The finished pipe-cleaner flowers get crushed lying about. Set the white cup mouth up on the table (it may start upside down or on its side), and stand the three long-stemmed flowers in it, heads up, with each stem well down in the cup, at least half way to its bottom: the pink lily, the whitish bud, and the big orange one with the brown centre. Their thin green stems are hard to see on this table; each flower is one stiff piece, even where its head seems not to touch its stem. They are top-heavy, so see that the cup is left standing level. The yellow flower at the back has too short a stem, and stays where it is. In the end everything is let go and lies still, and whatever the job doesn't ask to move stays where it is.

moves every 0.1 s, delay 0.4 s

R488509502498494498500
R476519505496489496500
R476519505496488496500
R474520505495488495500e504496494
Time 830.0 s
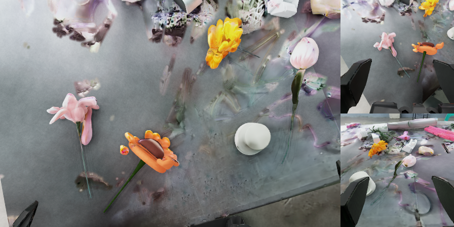C576 R566664272466528590594505534082e555673204 L429646257536558573591496459082e422632184

R471522505495486495500e506495494
R472519505496487496500
R471519505497487497500
R472519504497487496500
R474519504497488495500
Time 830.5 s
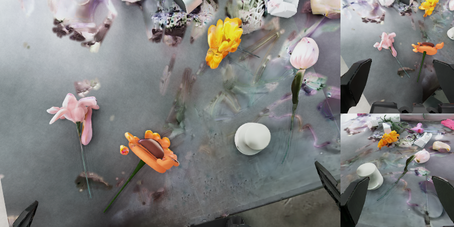C576 R556673273454538580587503549082e555673203 L429646257536558573591496459082e422632184

R485512503498492496500
R488510502499494497500e505497502
R488509502499494497500
R486508502499494498500
R488506502499495499500
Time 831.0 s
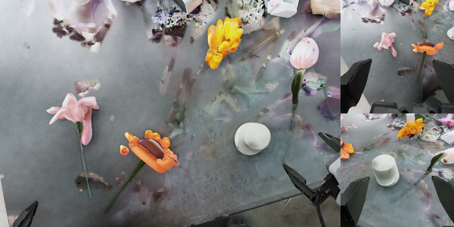C576 R545681275442543569578503563082e555672203 L429646257536558573591496459082e422632184

R491505502500496499500
R493504502500496498500
R494503502500497498500
R494503502500497498500
R495503503500497498500
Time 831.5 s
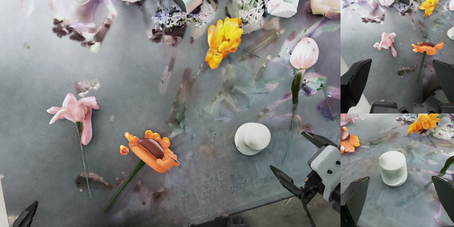C576 R540685275438547563572503569082e556672204 L429646257536558573591496459082e422632184

R496502503
R499500502
R500499502
R501498502
R501498502
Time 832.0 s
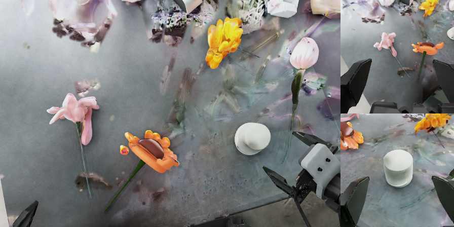C576 R537687276436549559568503573082e557672205 L429646257536558573591496459082e422632184

R501498502
R501498502
R501498502
hold
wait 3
R494513505
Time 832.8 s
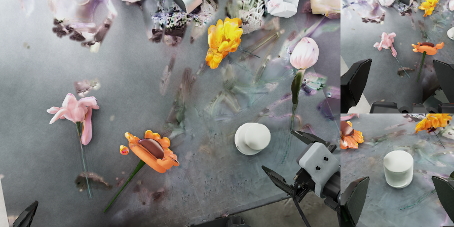C576 R537687276436549559568502573082e556672206 L429646257536558573591496459082e422632184

R488526510
R487525509
R486524509
R484524511
R487519508
R487517507
R487514507
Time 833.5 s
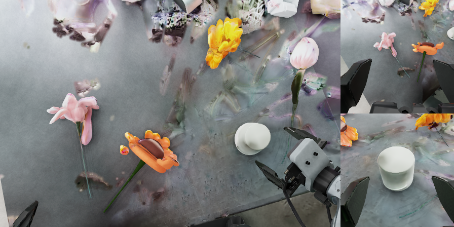C576 R534694279437549560569501572082e554673207 L429646257536558573591496459082e422632184

R488511506
R490508504
R490506504
R491504503500499501460
R493502501500499501460
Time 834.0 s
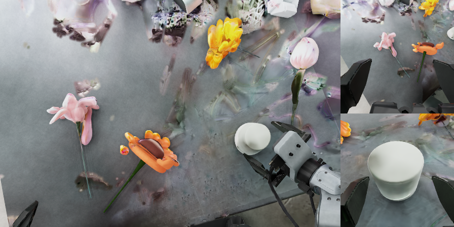C576 R530702284437550560569501572082e551675211 L429646257536558573591496459082e422632184

R496501500501499501460
R496500500500499501460
R496500500500499501460
R496500500500500501460
R497496499
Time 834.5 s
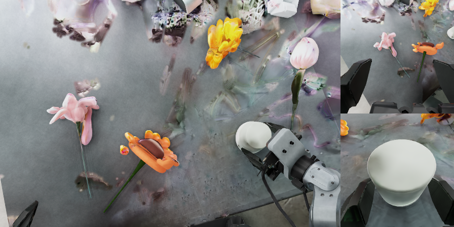C576 R528703285437550559569501572064e550676212 L429646257536558573591496459082e422632184

R497492499
R498485499
R498479500
R499484501
R499489501
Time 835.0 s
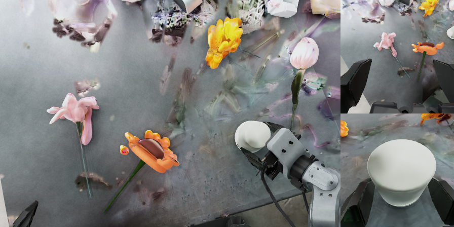C576 R528703285437550560569502572064e550676212 L429646257536558573591496459082e422632184

R499493501
R499493502
R499494501
R499494501
R499495501
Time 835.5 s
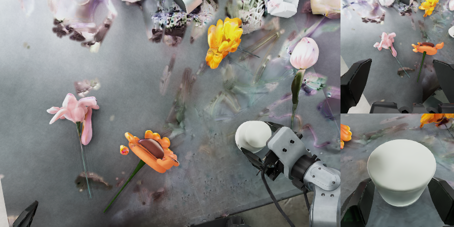C576 R527700285437551559570502572064e550675212 L429646257536558573591496459082e422632184

R499497501
R499498501
hold
hold
hold
